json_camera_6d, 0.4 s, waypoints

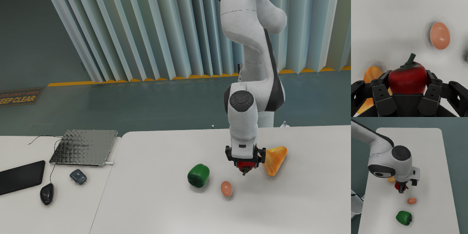R 257 171 1095, 21 67 71, -95 -3 31, 56. Camera 1028, -20 -69 -70
{"arm": {"position": [0.257, 0.171, 1.095], "rotation": [-0.224, 0.742, -0.632, -0.952, -0.027, 0.305], "gripper": 0.056}}

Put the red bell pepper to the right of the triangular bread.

{"arm": {"position": [0.239, 0.160, 1.155], "rotation": [-0.230, 0.723, -0.652, -0.953, -0.032, 0.300], "gripper": 0.017}}
